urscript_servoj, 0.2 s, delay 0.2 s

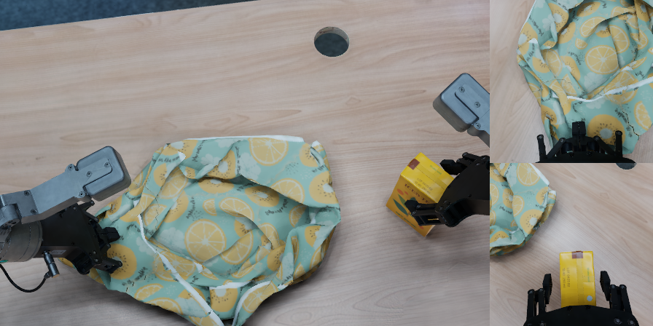R joints 38 63 -70 -107 66 34 -6, 421 -162 98, 44 38 -82, 66 -75 0, 62. L joints -23 45 39 -76 -6 17 -58, 427 228 40, 20 -54 -82, -94 -34 0, 0. Camera 113 99 941, 40 -5 -92, -12 -99 0
servoj([0.6600, 1.0974, -1.2279, -1.8600, 1.1551, 0.5960, -0.1022]) # right
rq_move(31) # right
servoj([-0.4079, 0.7896, 0.6741, -1.3284, -0.0997, 0.2881, -1.0152]) # left
rq_move(255) # left

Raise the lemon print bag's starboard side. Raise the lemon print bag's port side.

servoj([0.7555, 1.1345, -1.1875, -1.9831, 1.2111, 0.8183, -0.0934]) # right
rq_move(70) # right
servoj([-0.4484, 0.8414, 0.6692, -1.3519, -0.1001, 0.2686, -1.1027]) # left
